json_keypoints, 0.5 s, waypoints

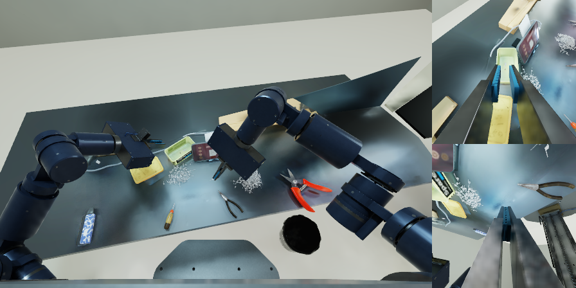R 429 -2 103, -26 44 -86, -70 -70 -14, 0. L 536 192 129, 46 -54 -71, -76 -65 0, 13. Base. Head 0 57. Camera 157 -1 720, 54 0 -84, 0 -100 0
{"right": {"points": [460.1, -54.6, 206.0, 435.9, 5.0, 104.2, 421.9, -9.0, 101.3]}, "left": {"points": [480.7, 256.5, 213.8, 523.2, 181.5, 128.8, 548.0, 202.7, 128.8]}, "base": [0.0, 0.0, 0.000], "head": [0.000, 0.999]}

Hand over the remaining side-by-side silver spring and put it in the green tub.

{"right": {"points": [453.6, -66.1, 216.7, 433.6, 5.4, 121.9, 415.9, -3.8, 120.8]}, "left": {"points": [480.6, 256.6, 213.9, 523.8, 181.9, 128.9, 547.8, 202.4, 129.0]}, "base": [0.0, 0.0, 0.001]}
